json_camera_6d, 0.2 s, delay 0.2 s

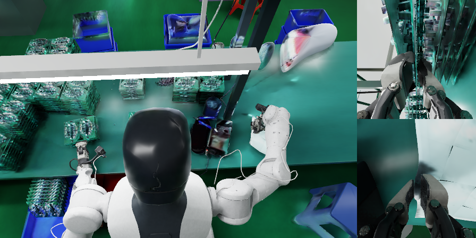R 458 60 1294, -17 31 94, 94 34 5, 8. L -556 135 1222, -28 -83 48, 0 50 87, 3. Camera 1216, 0 -50 -87
{"right": {"position": [0.458, 0.060, 1.294], "rotation": [0.302, -0.887, 0.350, 0.939, 0.340, 0.054], "gripper": 0.008}, "left": {"position": [-0.556, 0.135, 1.222], "rotation": [0.960, -0.243, 0.138, 0.002, 0.499, 0.867], "gripper": 0.003}}

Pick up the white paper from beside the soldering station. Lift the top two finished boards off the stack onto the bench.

{"right": {"position": [0.471, 0.019, 1.183], "rotation": [0.427, -0.853, 0.300, 0.789, 0.513, 0.337], "gripper": 0.000}, "left": {"position": [-0.510, 0.207, 1.184], "rotation": [0.985, -0.146, 0.088, -0.003, 0.500, 0.866], "gripper": 0.000}}
